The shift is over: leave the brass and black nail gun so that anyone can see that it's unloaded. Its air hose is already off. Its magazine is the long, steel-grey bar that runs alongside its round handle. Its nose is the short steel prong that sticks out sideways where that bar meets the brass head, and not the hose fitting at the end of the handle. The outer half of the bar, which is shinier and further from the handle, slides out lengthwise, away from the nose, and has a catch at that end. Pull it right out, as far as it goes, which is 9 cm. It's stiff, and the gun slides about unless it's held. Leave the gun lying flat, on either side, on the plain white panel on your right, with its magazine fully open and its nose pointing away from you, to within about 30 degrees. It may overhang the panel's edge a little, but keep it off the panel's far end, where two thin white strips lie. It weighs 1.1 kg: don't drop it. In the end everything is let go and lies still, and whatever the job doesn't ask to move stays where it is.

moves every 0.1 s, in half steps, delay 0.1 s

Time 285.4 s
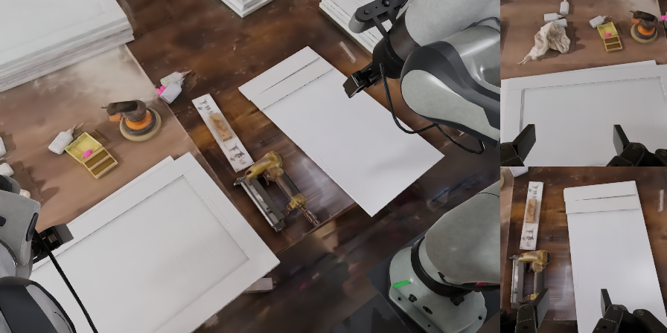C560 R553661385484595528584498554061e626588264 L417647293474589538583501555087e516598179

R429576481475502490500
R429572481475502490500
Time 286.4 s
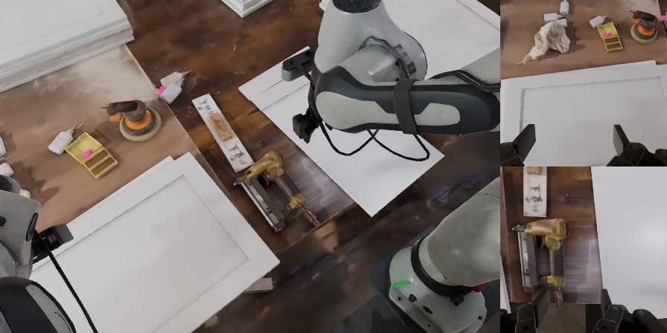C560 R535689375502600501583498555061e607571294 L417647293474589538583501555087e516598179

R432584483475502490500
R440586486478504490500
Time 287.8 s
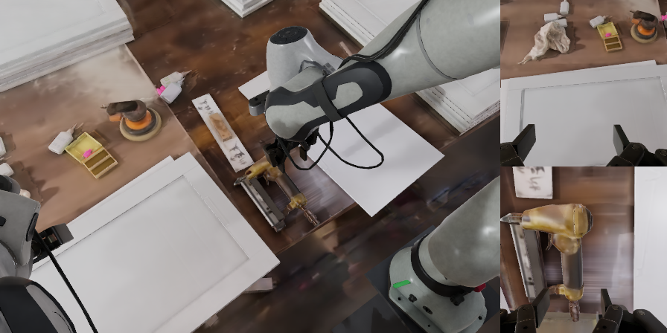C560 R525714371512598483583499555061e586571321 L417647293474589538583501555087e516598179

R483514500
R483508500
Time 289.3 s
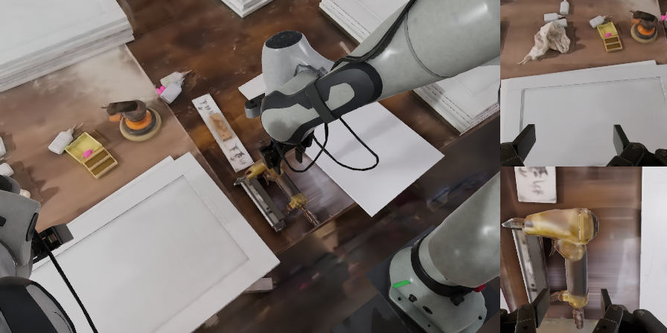C560 R522717372511598483584500555061e583572325 L417647293474589538583501555087e516598179

R498578492498502499500
R503570492
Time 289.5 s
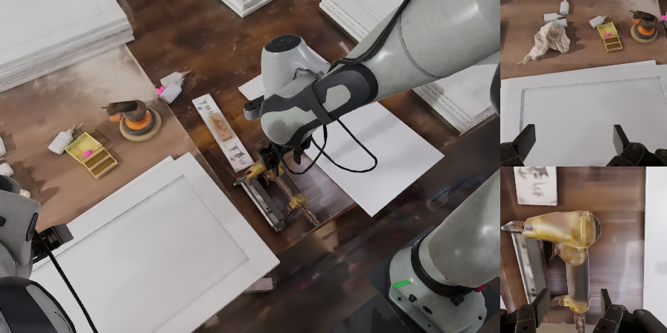C560 R521721371510598483584500554061e581573327 L417647293474589538583501555087e516598179

R506564494
R507552497
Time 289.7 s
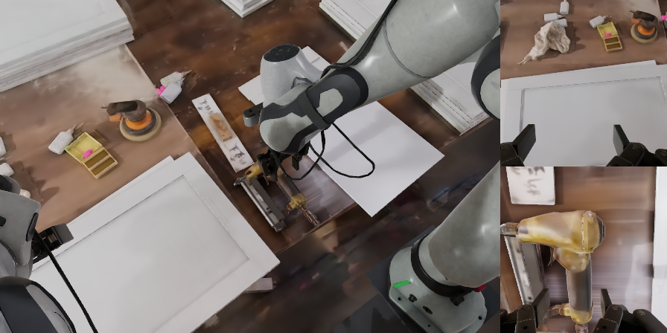C560 R521727370511598482585501553061e578575331 L417647293474589538583501555087e516598179

R506542502
R507536504
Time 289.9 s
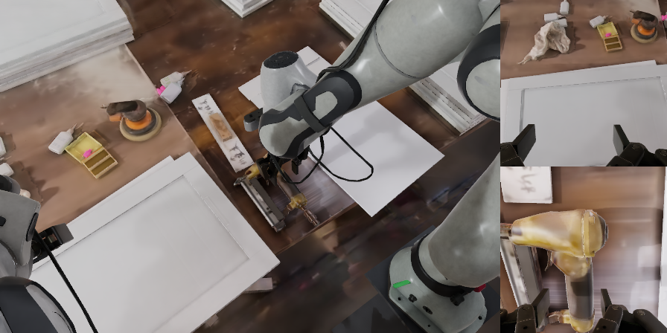C560 R521730370510598481585501553061e576576333 L417647293474589538583501555087e516598179

R507530504
R508526506
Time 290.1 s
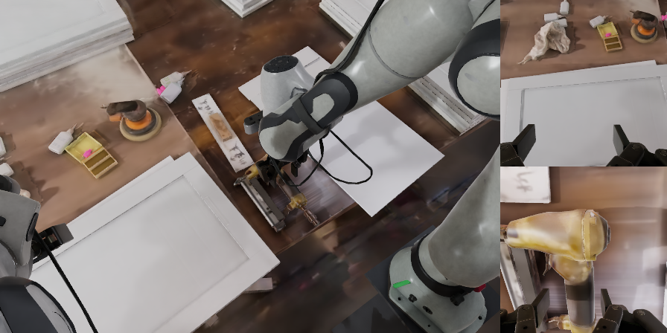C560 R521732370510598481585502553061e575577335 L417647293474589538583501555087e516598179

R507524507
R509522508504496498500
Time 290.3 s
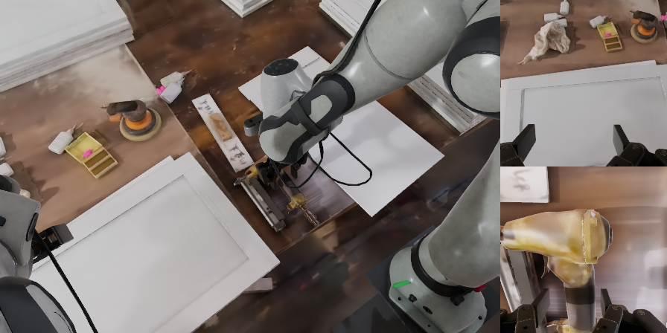C560 R521734370510598481585502553061e574577336 L417647293474589538583501555087e516598179

R509522508504496498500
R509520508505496496500
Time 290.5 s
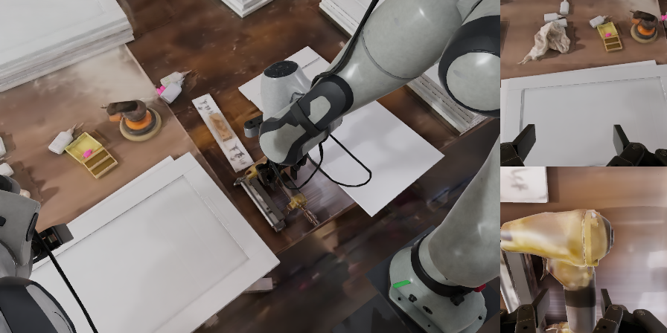C560 R521735370509598481585502552061e574578337 L417647293474589538583501555087e516598179

R511514509503496495500
R511510509503496495500
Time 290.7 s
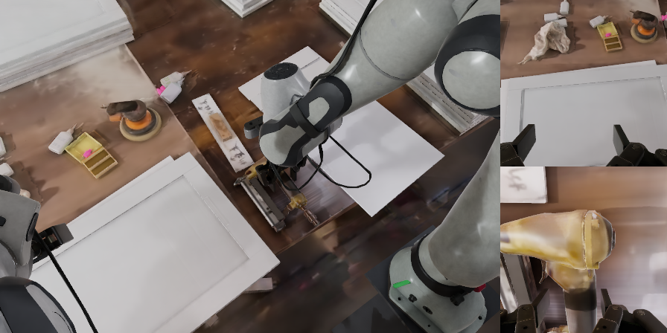C560 R521737369510598481585502552061e573579338 L417647293474589538583501555087e516598179

R509504511502496497500
R511502512504496498500
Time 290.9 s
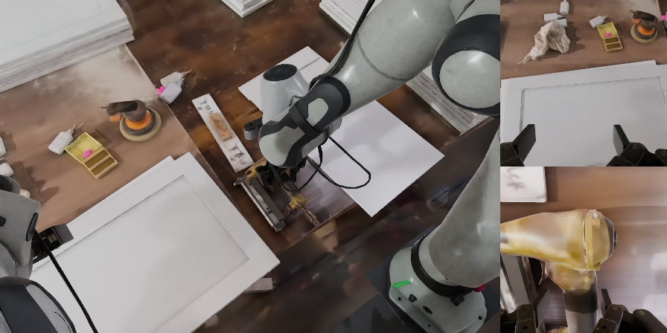C560 R521737369510598481585502552061e573579338 L417647293474589538583501555087e516598179

R511502512504496498500
R512502511504496498500
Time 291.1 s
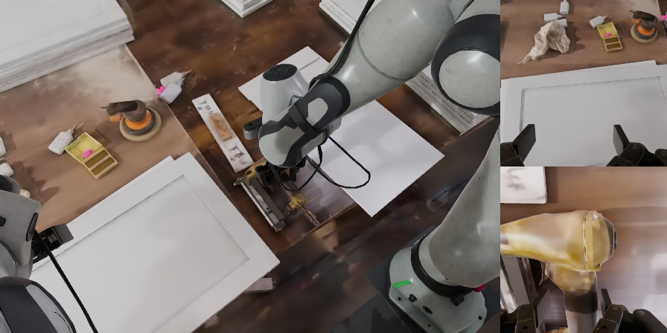C560 R521737370510598481585502552061e573579338 L417647293474589538583501555087e516598179

R512502508502496497500
R507502504
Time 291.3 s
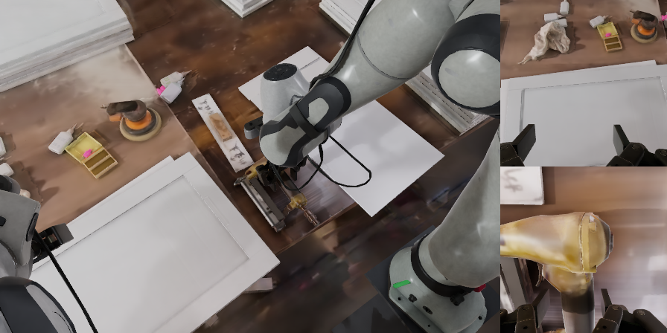C560 R522737371511598482585501553061e573579338 L417647293474589538583501555087e516598179

hold
hold
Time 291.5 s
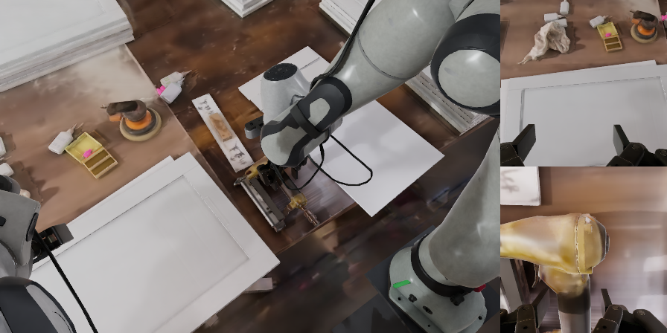C560 R522737371511598482584500554061e573579338 L417647293474589538583501555087e516598179

hold
hold
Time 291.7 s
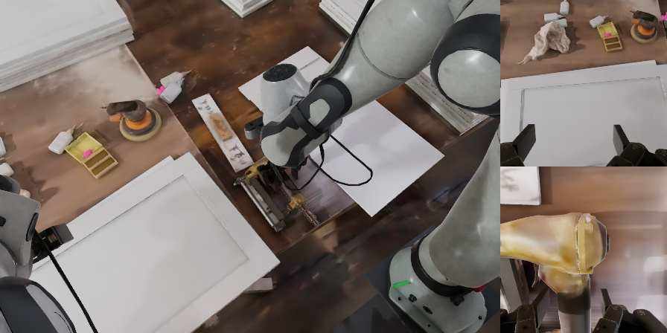C560 R522737371511598482584500554061e573579338 L417647293474589538583501555087e516598179

hold
hold
R500500500500500500460
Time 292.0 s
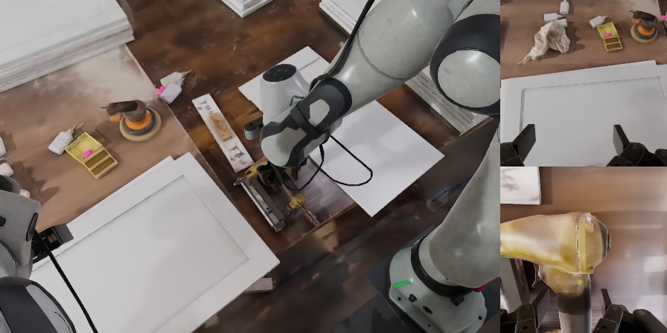C560 R522737371511598482584500554061e573579338 L417647293474589538583501555087e516598179

R500500500500500500460
R500500500500500500460
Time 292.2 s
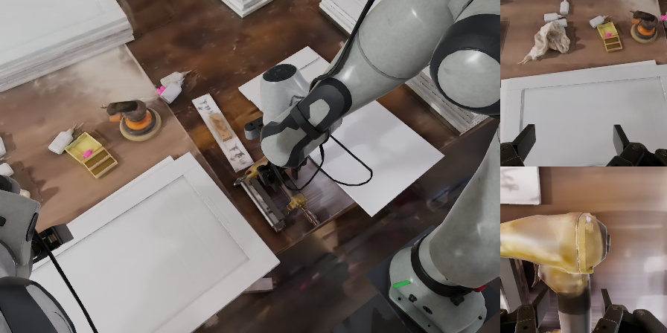C560 R522737371511598482584500554046e573579338 L417647293474589538583501555087e516598179

R500500500500500500460
R500500500500500500464
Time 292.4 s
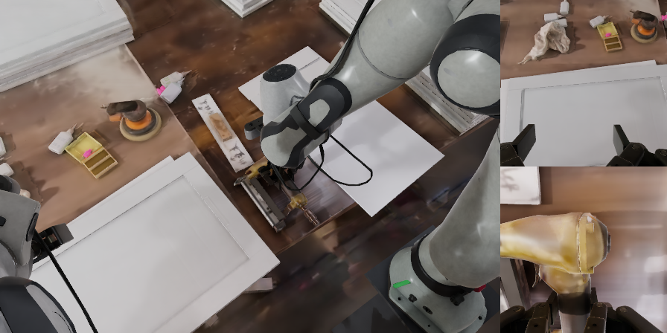C560 R522737371511598482584500554037e573579338 L417647293474589538583501555087e516598179

R500500500500500500464
R500500500500500500464
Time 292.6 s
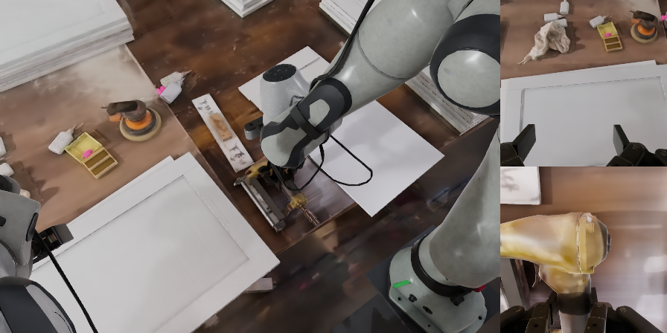C560 R522737371511598482584500554037e573579338 L417647293474589538583501555087e516598179

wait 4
R500470500
R500440500
R500410500
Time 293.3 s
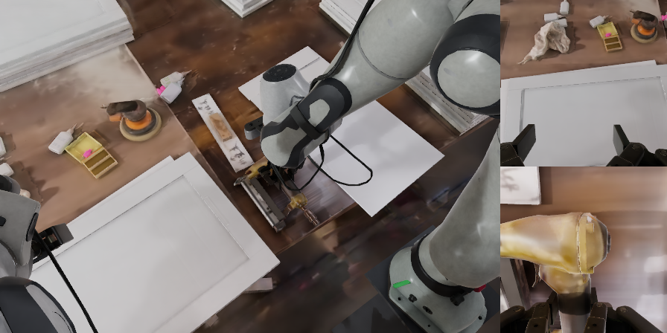C560 R522737371512598482584500554037e573579338 L417647293474589538583501555087e516598179

R500380500
R495384504
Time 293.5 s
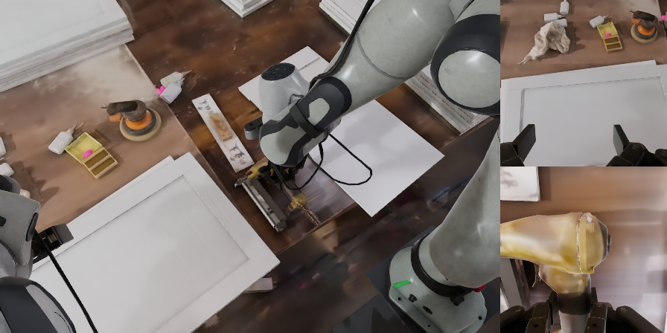C560 R523734371514597481584499554037e574578336 L417647293474589538583501555087e516598179

R495398504504500505490
R496422499504500505490
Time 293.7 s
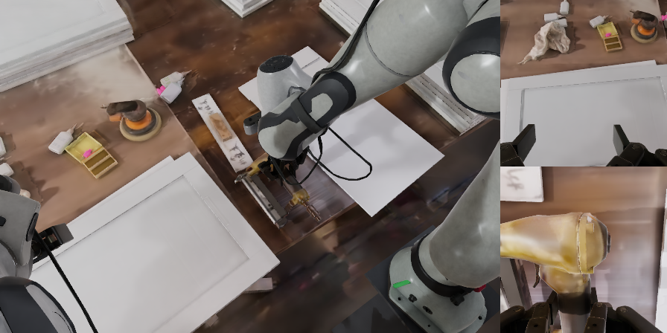C560 R523730371514597482584498554037e576576334 L417647293474589538583501555087e516598179

R497442493503502507490
R497452491
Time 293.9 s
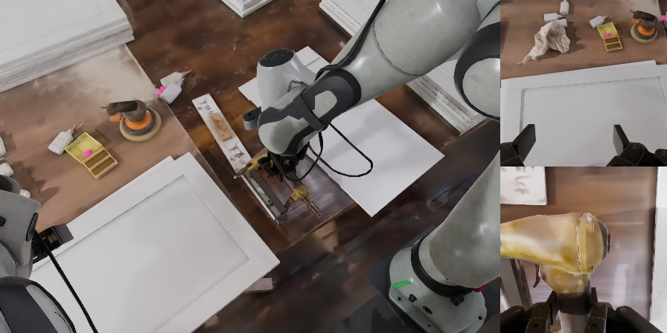C560 R522728372514597482584498554037e577576333 L417647293474589538583501555087e516598179

R497454491
R496454492501502506490
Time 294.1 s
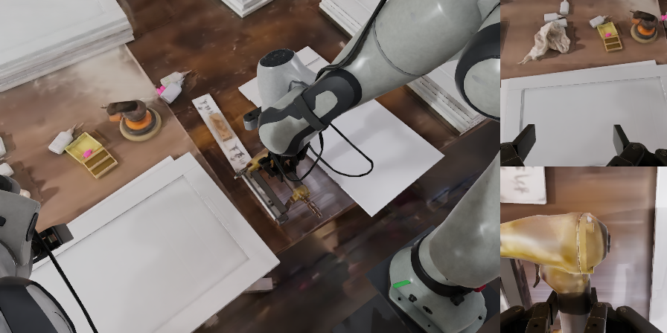C560 R523728371514597481584498554037e577575332 L417647293474589538583501555087e516598179

R494454498503500507490
R491460506506500506490
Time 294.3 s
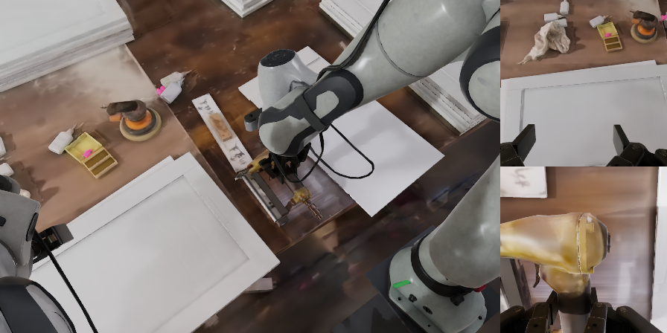C560 R523725369514597481585499553037e579574330 L417647293474589538583501555087e516598179

R492470512506498506490
R495482511
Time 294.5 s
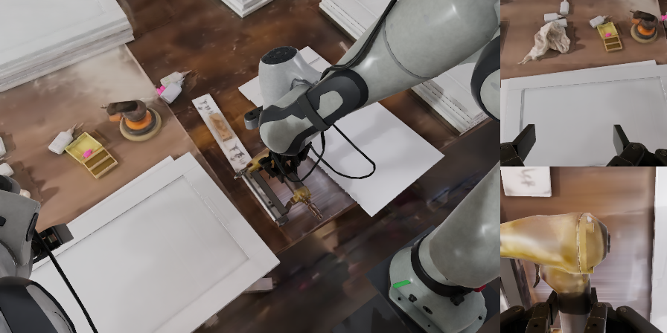C560 R522723370512598482585499553037e580573328 L417647293474589538583501555087e516598179

R496494509
R498504506
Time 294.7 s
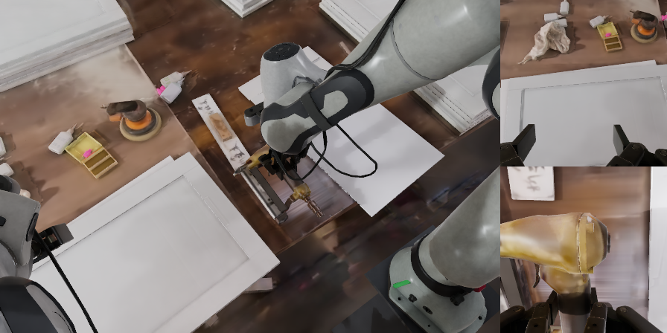C560 R522721370511598484584499554037e581573327 L417647293474589538583501555087e516598179

R499508504
R498508503
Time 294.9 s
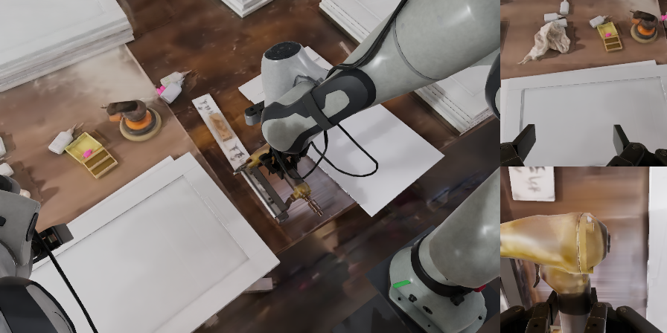C560 R523721370511598483584499554037e581573326 L417647293474589538583501555087e516598179

R496508502
R493508503
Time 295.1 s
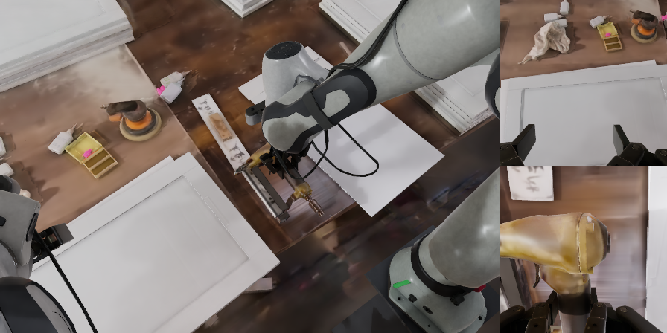C560 R523721370511598483584499554037e581573326 L417647293474589538583501555087e516598179

R493508503
R493508503
R493508503
R495506504
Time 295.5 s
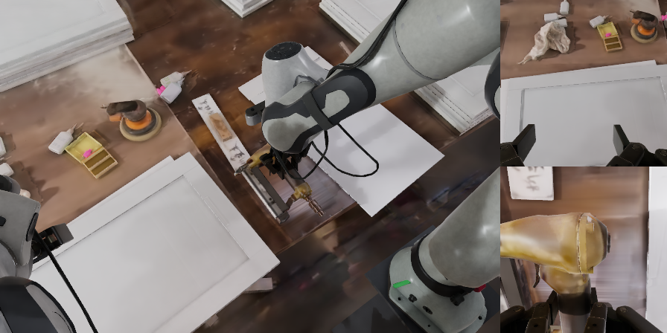C560 R523722370512598483584499554037e581573327 L417647293474589538583501555087e516598179

R494504506
R494502506
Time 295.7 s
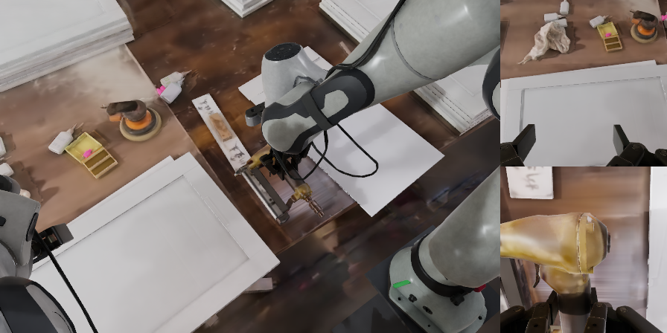C560 R523722370512598483584499554037e581573327 L417647293474589538583501555087e516598179

R494500506
R498500503
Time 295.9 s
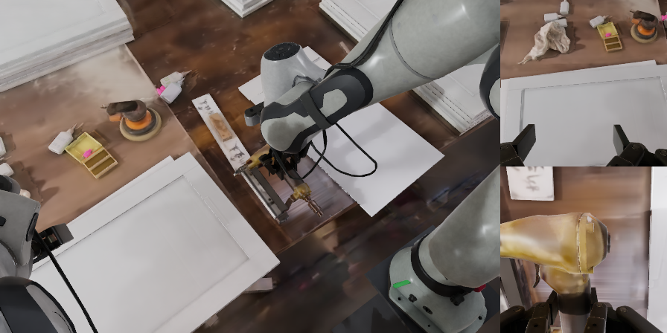C560 R522722370512598483584500554037e580573328 L417647293474589538583501555087e516598179

hold
hold
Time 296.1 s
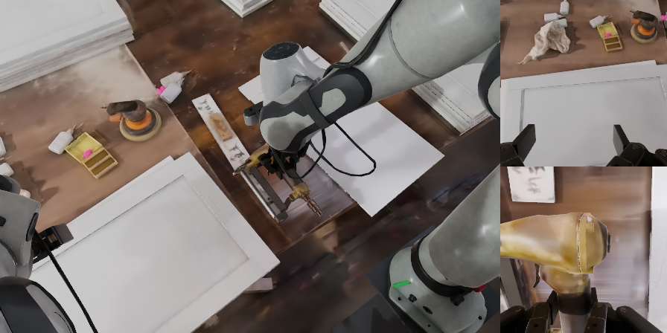C560 R522722371512598483584500554037e580573328 L417647293474589538583501555087e516598179

hold
R515490517500512500490 L516506516500506500464
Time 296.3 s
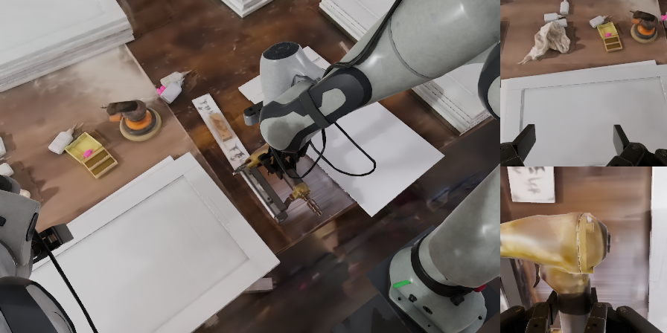C560 R522722371511598483584500554037e580573328 L417647293474589538583501555087e516598179

R528480533500522500490 L532514531500510500464
R538478547500534500490 L552522552500516500465
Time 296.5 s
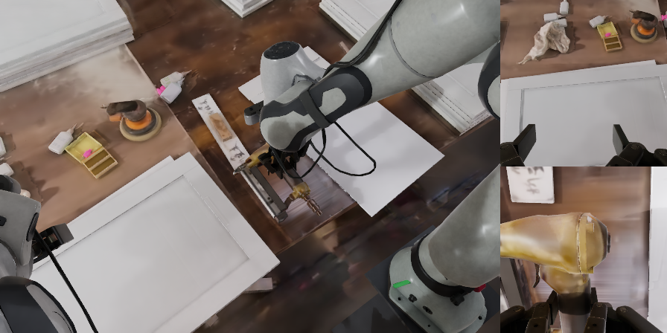C560 R523722372511598482585500552037e581573328 L418647294474589538584501554069e515598178

R547476556500540500490 L564528567500520500483
R546474550501540498490 L567528572501522498500
